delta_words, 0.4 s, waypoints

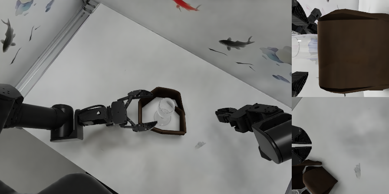R 272 825 169, -31 90 30, -84 -11 -52, 4. L 36 794 181, 99 1 15, -15 0 99, 92. Camera 963, 0 96 27, 100 0 0

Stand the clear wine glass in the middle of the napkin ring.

R right 0 tipaway 0 close 1 L left 44 up 16 near 10 tipaway 0 open 1
